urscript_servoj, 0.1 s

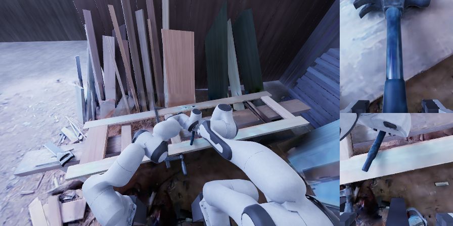R joints 0 -39 -1 -158 0 120 45, 334 -308 315, 2 1 -100, -1 -100 -1, 77. L joints -44 60 -3 -65 2 128 17, 540 -255 71, 3 -5 -100, -32 -95 4, 52. Camera -126 -14 1059, 68 -2 -74, -4 -100 -1
servoj([0.0019, -0.6772, -0.0179, -2.7523, 0.0000, 2.0958, 0.7852]) # right
rq_move(2) # right
servoj([-0.7638, 1.0505, -0.0547, -1.1259, 0.0370, 2.2294, 0.2944]) # left
rq_move(87) # left

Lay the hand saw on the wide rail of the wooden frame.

rq_move(0) # right
servoj([-0.7618, 1.0061, -0.0554, -1.1474, 0.0350, 2.2065, 0.2943]) # left
rq_move(79) # left
